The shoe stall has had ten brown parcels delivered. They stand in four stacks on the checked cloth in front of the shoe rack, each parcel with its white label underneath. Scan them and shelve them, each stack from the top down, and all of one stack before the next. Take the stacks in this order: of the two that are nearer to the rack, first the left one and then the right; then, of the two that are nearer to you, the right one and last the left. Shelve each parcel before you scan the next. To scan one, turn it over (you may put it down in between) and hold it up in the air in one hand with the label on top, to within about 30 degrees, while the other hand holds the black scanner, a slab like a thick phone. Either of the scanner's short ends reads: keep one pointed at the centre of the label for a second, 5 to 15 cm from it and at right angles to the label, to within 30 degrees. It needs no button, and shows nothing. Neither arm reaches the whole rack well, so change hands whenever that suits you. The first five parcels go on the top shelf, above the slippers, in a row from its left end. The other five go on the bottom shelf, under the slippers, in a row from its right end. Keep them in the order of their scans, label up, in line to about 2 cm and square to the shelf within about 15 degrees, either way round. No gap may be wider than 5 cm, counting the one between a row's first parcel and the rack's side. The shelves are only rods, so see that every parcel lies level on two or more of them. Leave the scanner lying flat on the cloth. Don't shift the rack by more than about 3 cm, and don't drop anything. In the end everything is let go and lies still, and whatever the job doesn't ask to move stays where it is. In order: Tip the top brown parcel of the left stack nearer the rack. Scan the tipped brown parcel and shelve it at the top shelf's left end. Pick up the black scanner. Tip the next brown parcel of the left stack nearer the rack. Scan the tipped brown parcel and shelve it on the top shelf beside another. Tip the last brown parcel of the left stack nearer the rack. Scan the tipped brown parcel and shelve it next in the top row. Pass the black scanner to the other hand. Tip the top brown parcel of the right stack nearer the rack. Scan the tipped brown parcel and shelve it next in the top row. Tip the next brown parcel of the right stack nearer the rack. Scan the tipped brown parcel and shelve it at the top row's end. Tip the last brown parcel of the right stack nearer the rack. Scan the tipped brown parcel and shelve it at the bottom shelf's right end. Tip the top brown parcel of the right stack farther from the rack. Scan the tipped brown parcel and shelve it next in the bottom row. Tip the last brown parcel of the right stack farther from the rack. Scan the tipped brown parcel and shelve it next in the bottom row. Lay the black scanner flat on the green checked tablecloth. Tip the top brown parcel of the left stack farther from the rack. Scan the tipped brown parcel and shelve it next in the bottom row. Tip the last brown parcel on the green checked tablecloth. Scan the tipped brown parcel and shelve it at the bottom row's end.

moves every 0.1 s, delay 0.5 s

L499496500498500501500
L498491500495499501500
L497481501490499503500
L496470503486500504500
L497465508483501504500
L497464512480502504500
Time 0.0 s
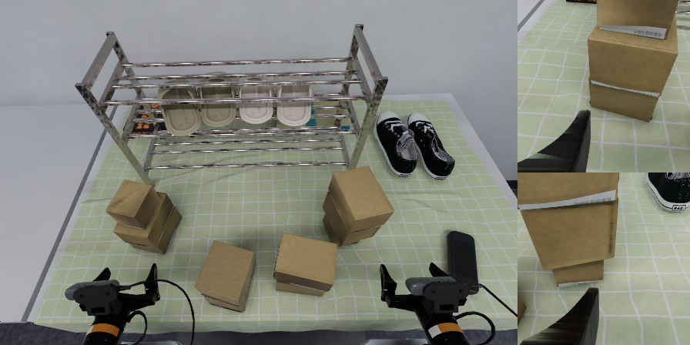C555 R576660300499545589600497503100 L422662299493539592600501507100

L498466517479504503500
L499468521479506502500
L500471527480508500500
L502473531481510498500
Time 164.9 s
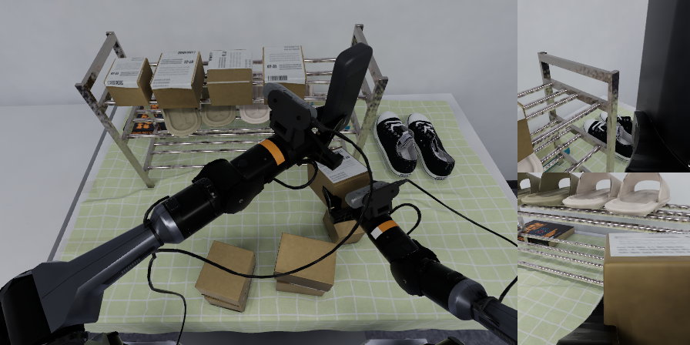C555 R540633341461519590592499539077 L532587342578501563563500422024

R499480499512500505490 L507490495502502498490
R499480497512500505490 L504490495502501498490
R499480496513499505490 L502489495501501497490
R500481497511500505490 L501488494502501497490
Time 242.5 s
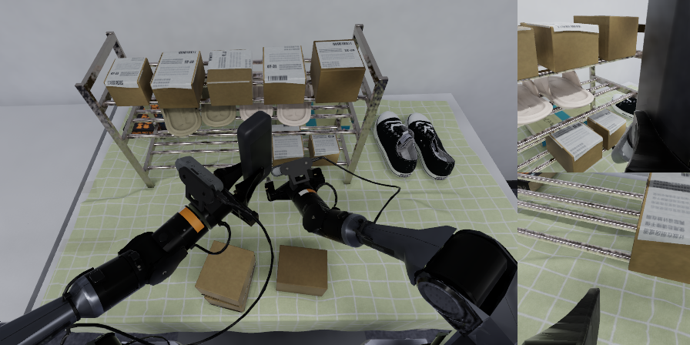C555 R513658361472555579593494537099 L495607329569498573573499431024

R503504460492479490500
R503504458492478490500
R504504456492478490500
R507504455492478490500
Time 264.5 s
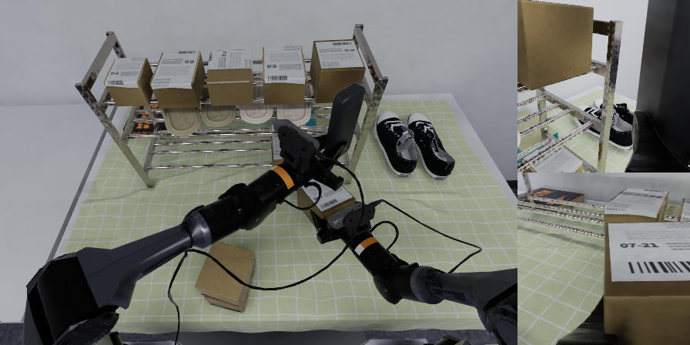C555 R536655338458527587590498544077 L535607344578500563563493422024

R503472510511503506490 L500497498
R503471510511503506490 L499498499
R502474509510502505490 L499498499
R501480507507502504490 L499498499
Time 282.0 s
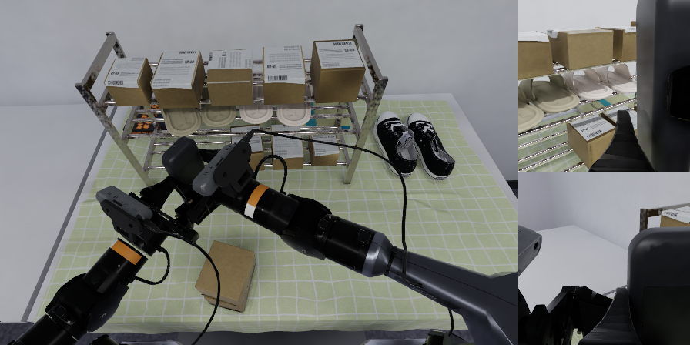C555 R464595323414509551551501586062 L466606321552496585585502448048

R502491499 L500504500
R502492499 L500504500
R501494499 L500504500
R500497499 L500503500
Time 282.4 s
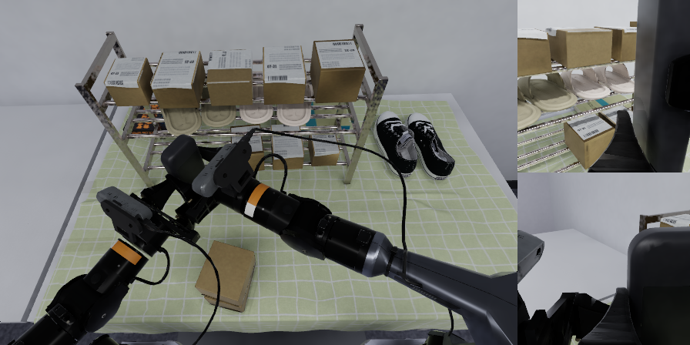C555 R464593323414506551551498586062 L466606321552496585585500448048

L500503500
L500502500
hold
hold
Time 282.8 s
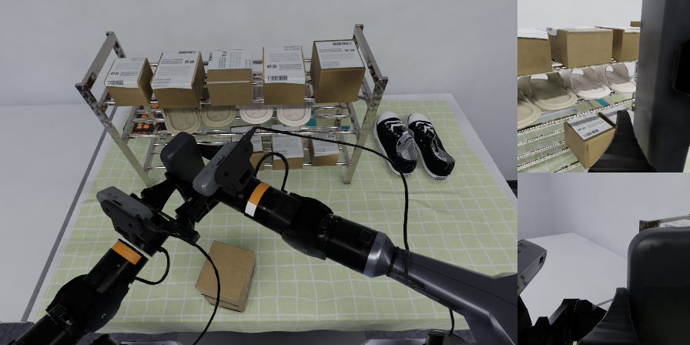C555 R464591323414504551551499586062 L466606321552496585585500448048

hold
hold
hold
L497501495
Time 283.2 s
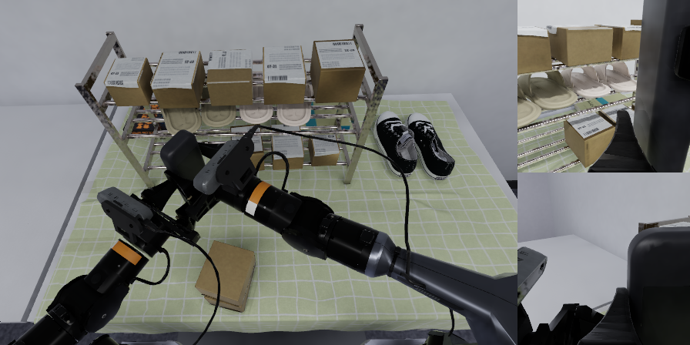C555 R464590323414503551551499586062 L466607321552497585585500448048

L494502490
L489504481498501501500
L486502473
L491508476493502501540
L498515482489503502540
R508498503500501500490 L509522491483505503536
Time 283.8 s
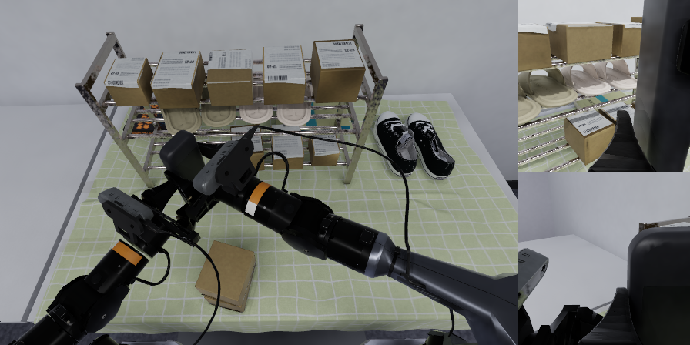C555 R464590323414503551551499586062 L465608320552498585585500448048

R516496506500503501490 L516524497480506503516
R528495510500505501490 L517520499480505502506
R538497515500508500490 L517520500480504502500
R539499516499508500490 L514518500483503502500
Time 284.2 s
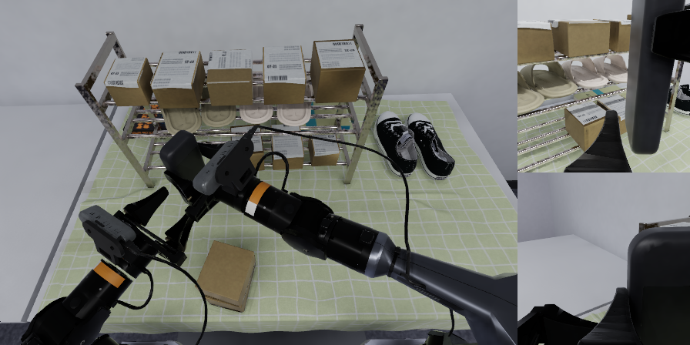C555 R464590323414503551551499586062 L462610312554503584584498446083

R540500514499509499490 L513517499484502502500
R542502513499509499490 L512516498485501503500
R545504513499510499490 L511516498485501504500
R546506512499510499490 L510517498485500505500
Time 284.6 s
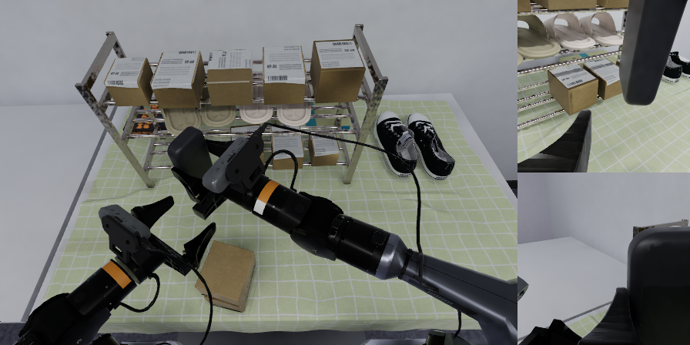C555 R471588325416502555554499584062 L466618310558523578581491442099

R546507510499510498490 L509518497484500506500
R541507508499509498490 L508517496485499505500
R534507507498508498490 L507519495483498507500
R528508506498506498490 L508522493482498509500
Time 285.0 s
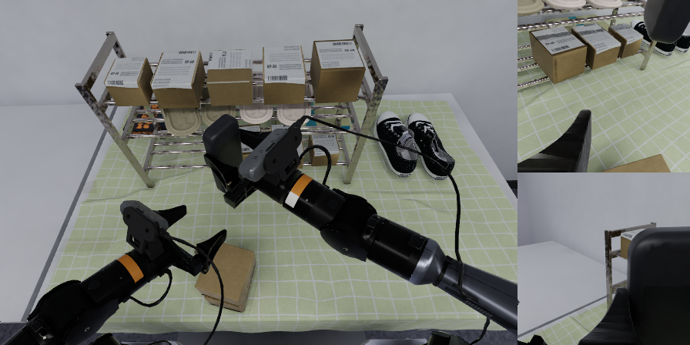C555 R485586328422501562562499578062 L470624309558539571581484443099

R517508504498504498490 L506524492480497511500
R509508503498502499490 L504524490480496512500
R503508502 L502522489481494513500
R502508503 L500521489482493514500
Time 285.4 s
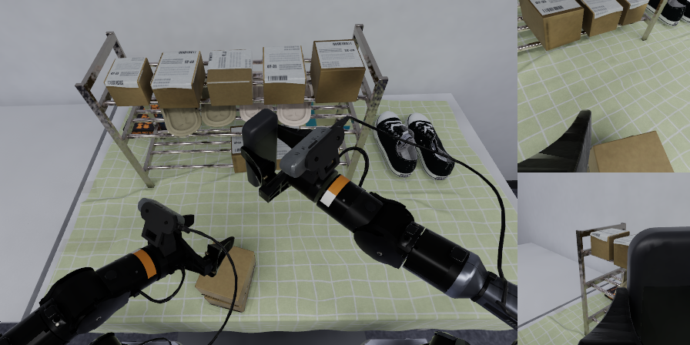C555 R499585330428500570570499572062 L473630307555555563582480446099

R502507503 L497519489483492516500
R502506503 L496518489484491517500
R501505502 L495518488485491517500
R500503501 L495517489487491517500
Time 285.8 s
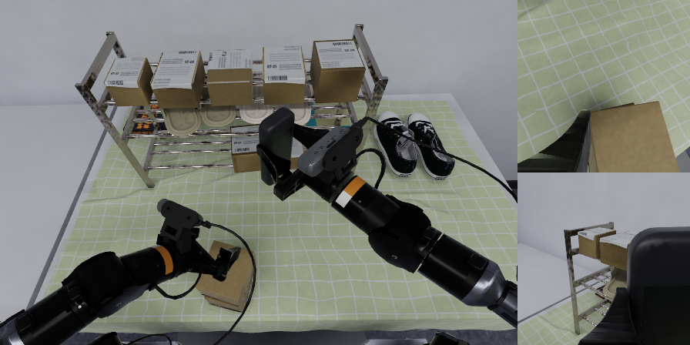C555 R503586331430501572572499570062 L474638303544575549586480454099

L497517492488494513500
L500516495490496509500
L502514497491498506500
L502511498492498504500
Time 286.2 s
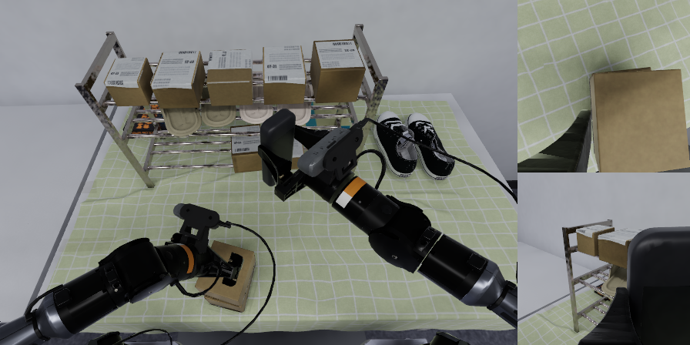C555 R503587331431502572572499569062 L473645299524590536593490464099

L502509498494498503500
L502508499495499502500
L502508500495499502500
L503508500495499502500
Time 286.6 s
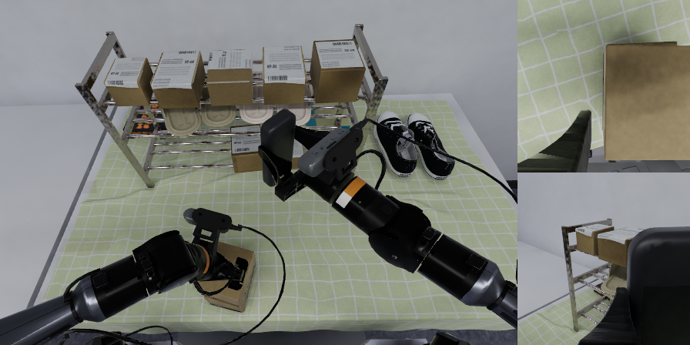C555 R503587331431502572572499569062 L473651297510596526595499470099

L503507500495500501500
L502504500497500501500
L501502501
hold
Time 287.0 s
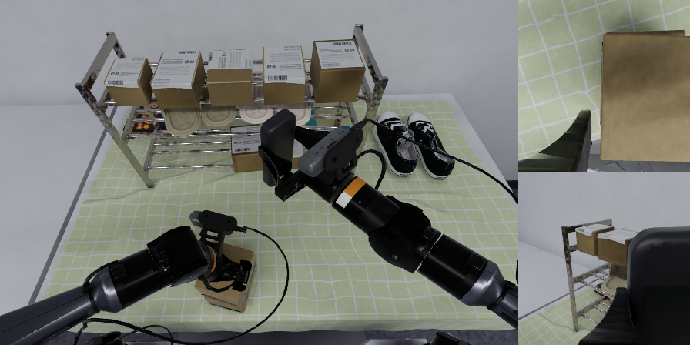C555 R503587331431502572572499569062 L473654296507598521596500471099

hold
hold
L503500500
L505501499499501500500
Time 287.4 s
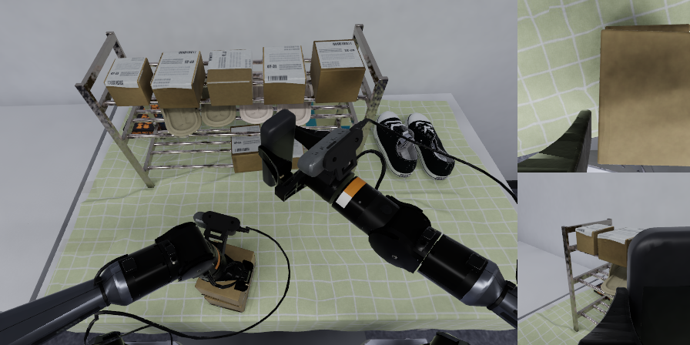C555 R503587331431502572572499569062 L474656296506598517596500471099

L504501499
L503500499
L502501499
L502503499
L502505499
L502507499
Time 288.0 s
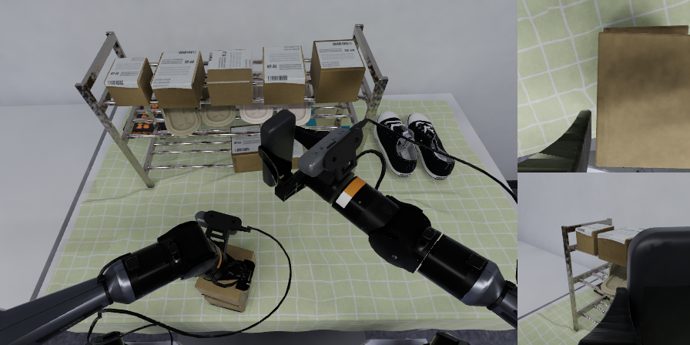C555 R503587331431502572572499569062 L474656296505598517596500471099

L502509499
L502511499
L502510500
L502510500498500500500
L501512499496500501500
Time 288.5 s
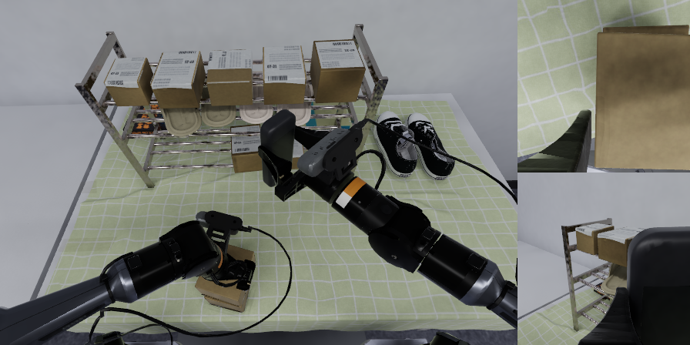C555 R503587331431502572572499569062 L474656296505598517596500471099

L501513499495500501500
L500500500500500500500
L500500500500500500500
hold
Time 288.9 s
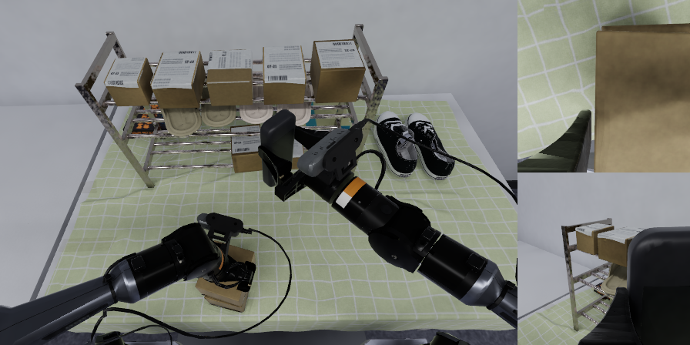C555 R503587331431502572572499569062 L475658296506598516596500471099

hold
L497497501
L495493502502500501500
L493488503
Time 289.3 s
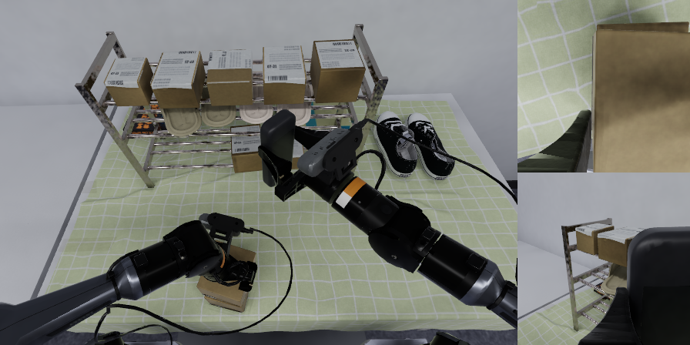C555 R503587331431502572572499569062 L476659296507599514596498471099

L492484504503500500500
L492482504503500499500
L492483504503500499500
L496490503
L499498502
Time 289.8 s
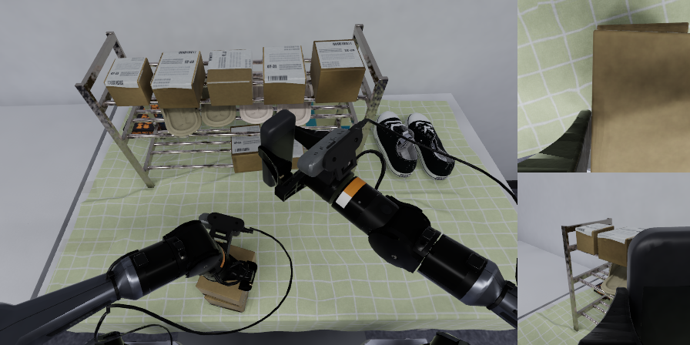C555 R503587331431502572572499569062 L475658296506599515596499470099

L501501501
L502504501501500501500
L503506500
L504507500
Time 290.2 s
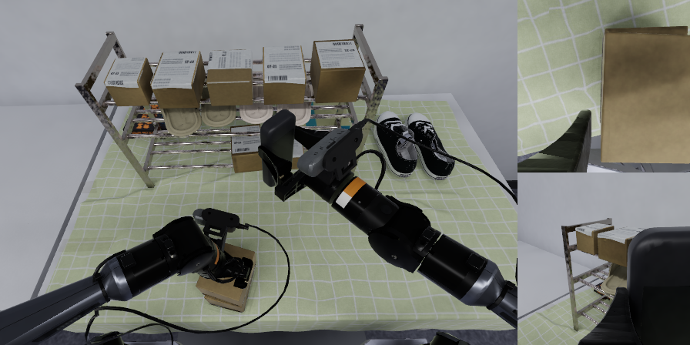C555 R503587331431502572572499569062 L473654297506598516596499471099

L503506500
L502504501
L502503501
L502502501
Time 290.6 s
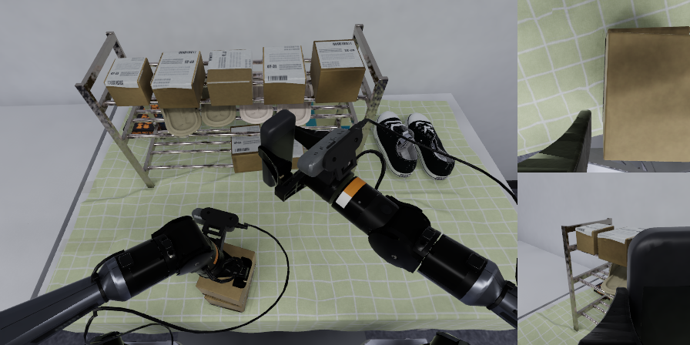C555 R503587331431502572572499569062 L473654297505599516596500471099

L502502501
L502502501
L501502501
hold
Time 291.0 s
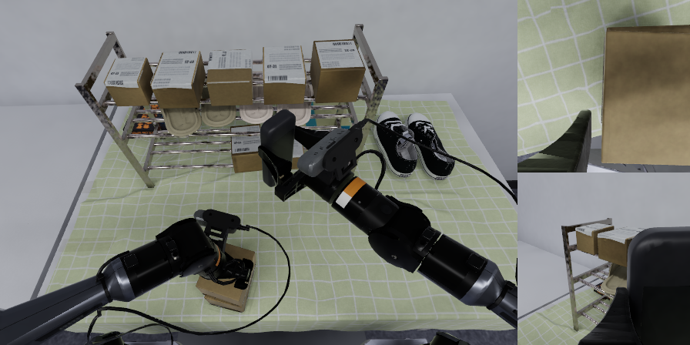C555 R503587331431502572572499569062 L474655297505599517596500471099

hold
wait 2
L503500499499501500500
L506501498
L506500498
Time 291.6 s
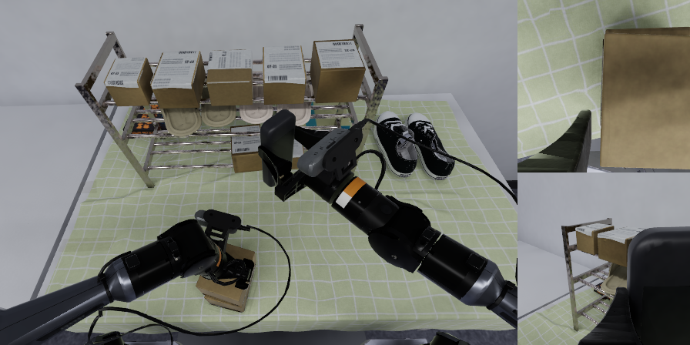C555 R503587331431502572572499569062 L474656297505598517596500471099

L505499499
L504497500
L503498501
L503500501
L503502501
L502504501
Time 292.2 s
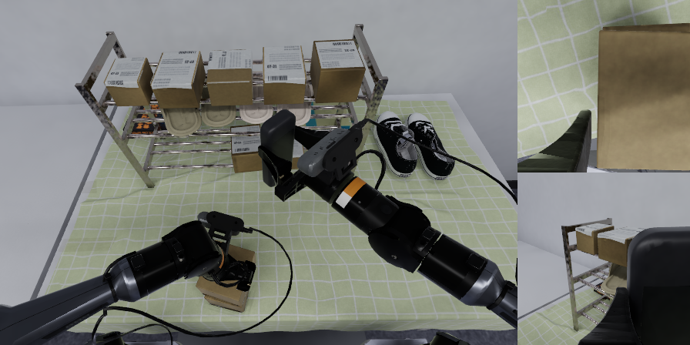C555 R503587331431502572572499569062 L475657296504599516595501469099

L501507500
L501508500
L501507500
L500507500498500500500
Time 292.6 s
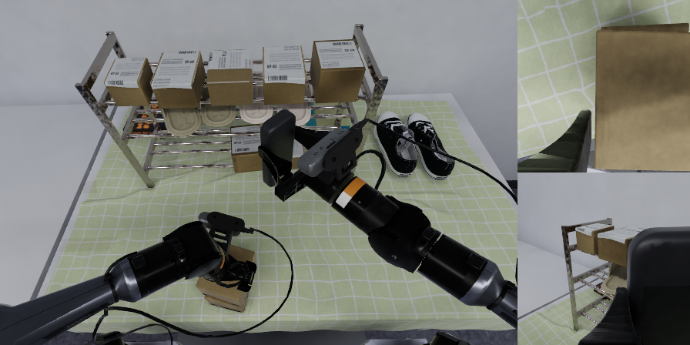C555 R503587331431502572572499569062 L475657296505599516595500469099

L500507500496500501500
L500508500495500501500
L500508500494500501500
L500507500495500501500
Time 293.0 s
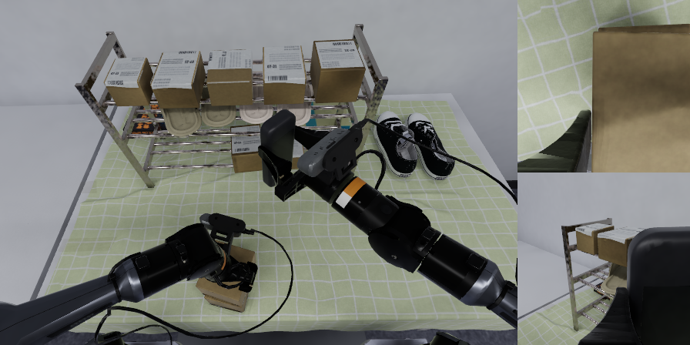C555 R503587331431502572572499569062 L475660296505599516595500470099

L501506500493500501500
L501506500492500501500
L501506500490500501500
L500506500489500502500
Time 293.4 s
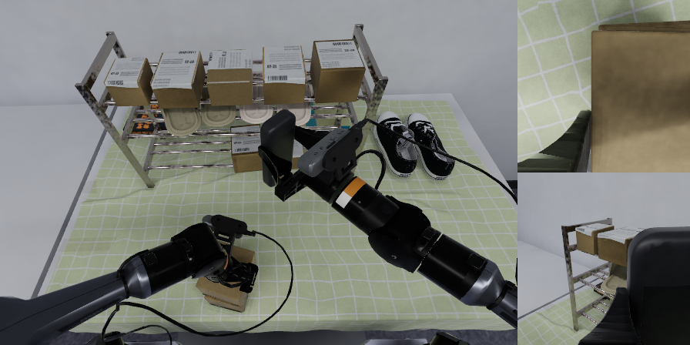C555 R503587331431502572572499569062 L475663296503599513595501469099

L500502499492500502500
L499499498495500501500
L499497498
L499497499
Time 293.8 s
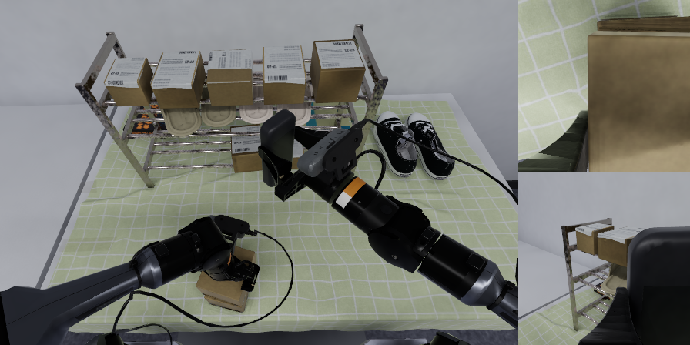C555 R503587331431502572572499569062 L476666297501600506595500469099

L499497499
L500497499
L500497499
hold
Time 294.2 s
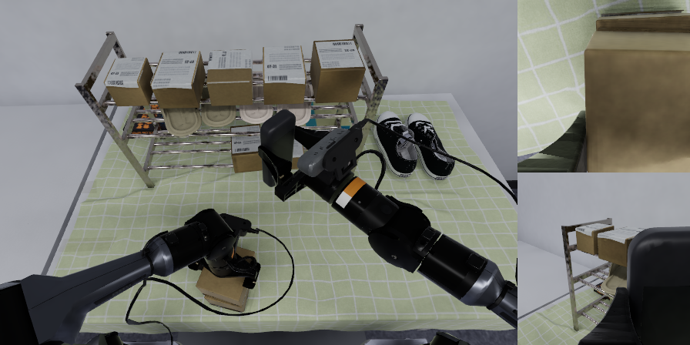C555 R503587331431502572572499569062 L476667297500600500595500469099

hold
hold
hold
L500500500500500500495
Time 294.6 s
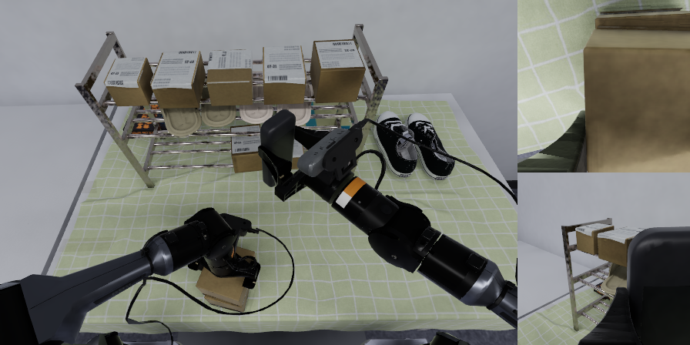C555 R503587331431502572572499569062 L476666297500600499595500469099

L500500500500500500495
L500500500500500500495
L500500500500500500495
L500500500500500500495
L500500500500500500495
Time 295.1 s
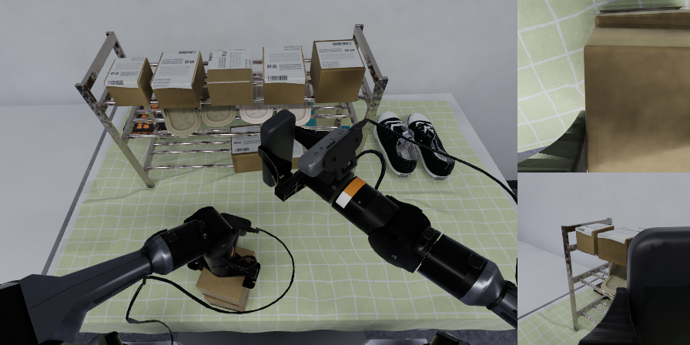C555 R503587331431502572572499569062 L476666297500600498595500469097

L500500500500500500495
L500500500500500500495
L500500500500500500495
L500495500502500499508
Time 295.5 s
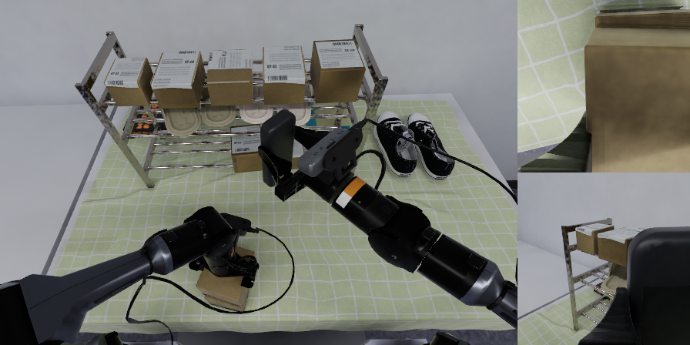C555 R503587331431502572572499569062 L476666297500600498595500469091

L500490500504500499500
L500479503509500497500
L501469505514499495500
L502470517517498491500
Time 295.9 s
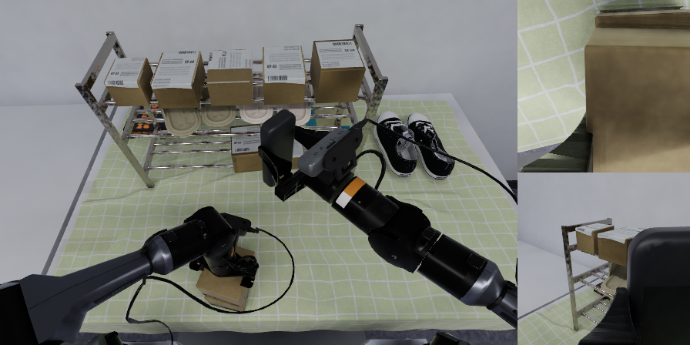C555 R503587331431502572572499569062 L476666297500600498595500469091

L503475527519497488500
L502484538519496486500
L501491546519495485500
L500495542515496487500
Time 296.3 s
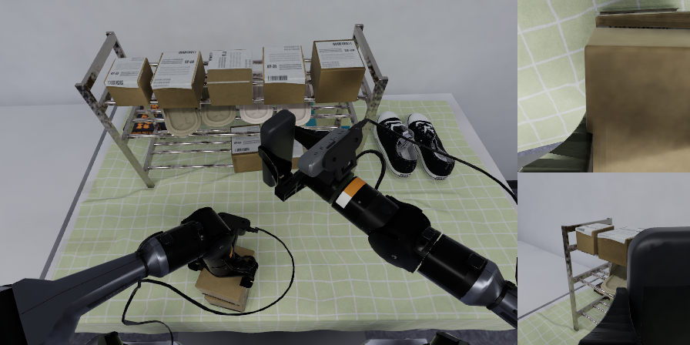C555 R503587331431502572572499569062 L476662297502600504595499469091

L497493542516497489500
L495490544517497489500
L495489540516497490500
L492487541518497490500
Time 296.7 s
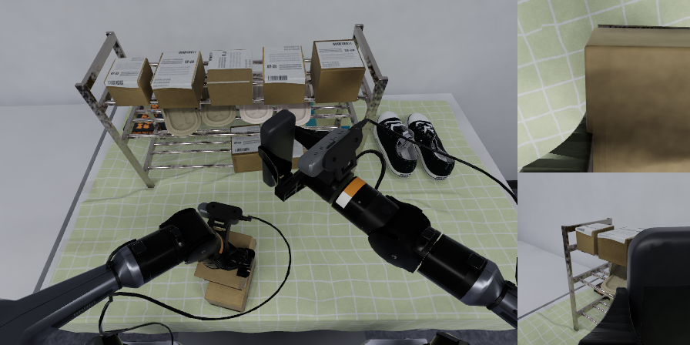C555 R503587331431502572572499569062 L476657306513597521596492474091

L488485542519496490500
L489484538518496491500
L486482538519496492500
L483480539520495493500
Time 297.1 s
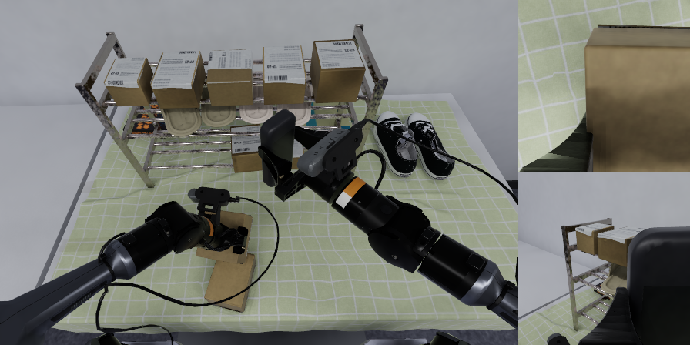C555 R503587331431502572572499569062 L473658319521592534596487477091

L484481535519496494500
L485488536521497495500
L486496538522499496500
L489510536523501497500
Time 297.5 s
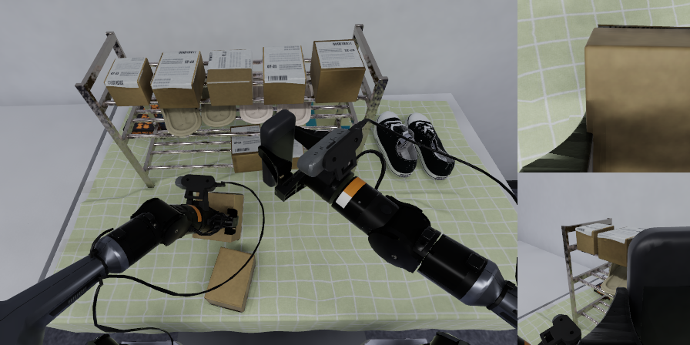C555 R503587331431502572572499569062 L468656330525584549596483480091

L492520533522502499500
L497515523517502499500
L495513517518502500500
L492514516520502501500
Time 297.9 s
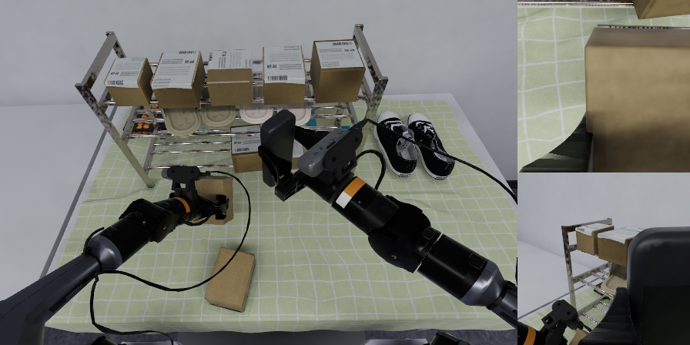C555 R503587331431502572572499569062 L462655341526572564596482481091

L487516512522501502500
L483515507523500503500
L482510502522499503500
L482506500522499503500
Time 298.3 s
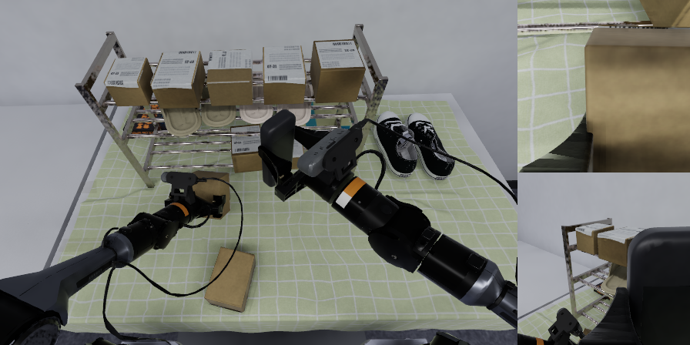C555 R503587331431502572572499569062 L460665348528562573596485476091

L487505499517499502500
L492507499512499501500
L495506498507499500500
L496508494502499500500
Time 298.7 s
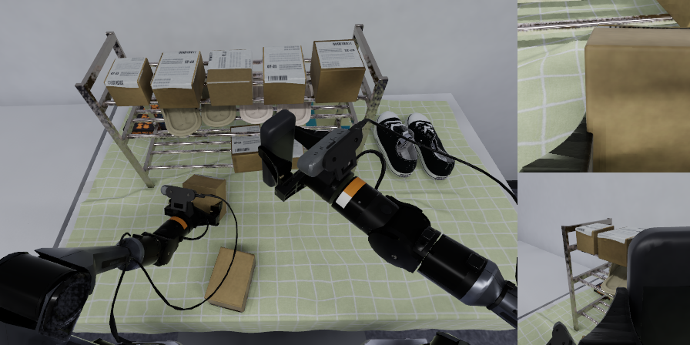C555 R503587331431502572572499569062 L454676349526550583596494473091

L496512491
L495513490497499501500
L495514488496499501500
L495515486494499501500
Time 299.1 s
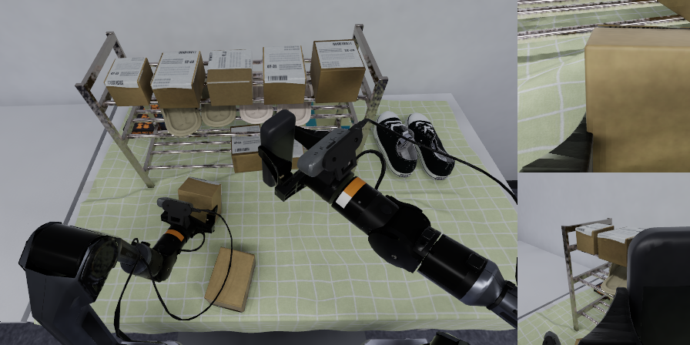C555 R503587331431502572572499569062 L452678349525537590596500473091

L494515485493499501500
L494517483493499501500
L494518482492499501500
L494517481492499502500
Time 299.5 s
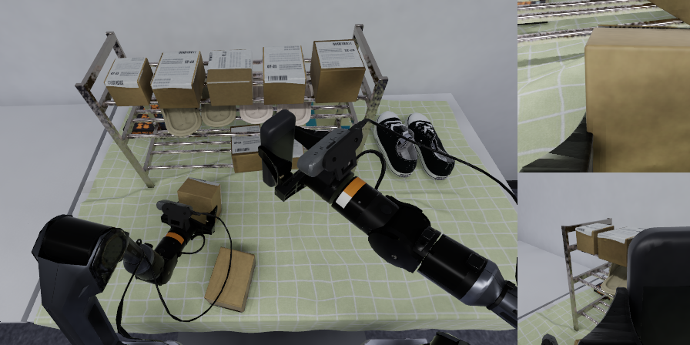C555 R503587331431502572572499569062 L451678349526534590596500473091

L495517484492499501500
L495516485493500501500
L495515486493500501500
L496515487493500501500
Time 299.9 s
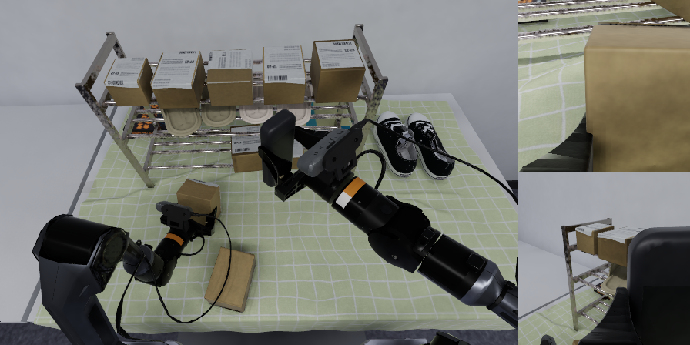C555 R503587331431502572572499569062 L451679348525535590596501473091

L496515487493500501500
L496515487493499501500
L497513489494499501500
L498510492495500501500
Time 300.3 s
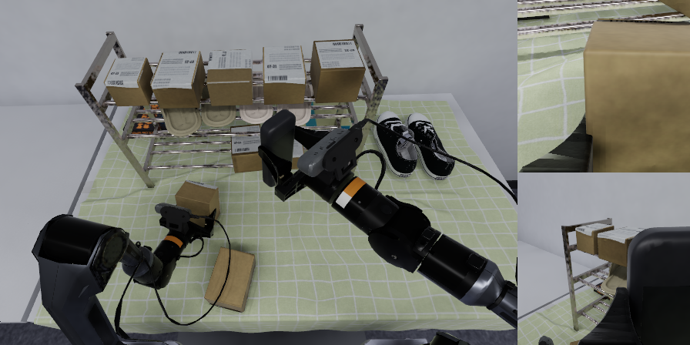C555 R503587331431502572572499569062 L450679347525535590596501473091

L499507496497500501500
L500505498
L500503499
hold
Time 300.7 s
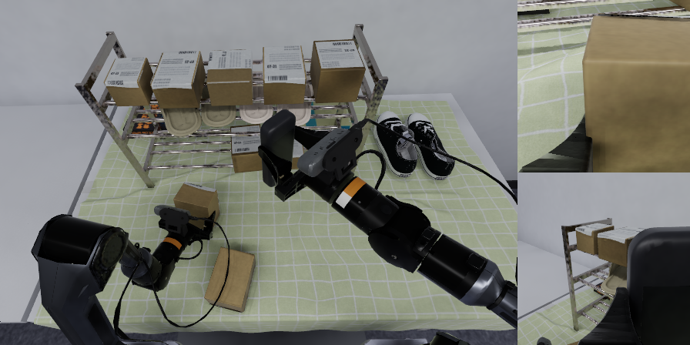C555 R503587331431502572572499569062 L450681345525538589596500473091

hold
hold
L500501501500500500514
L500501501500500500508
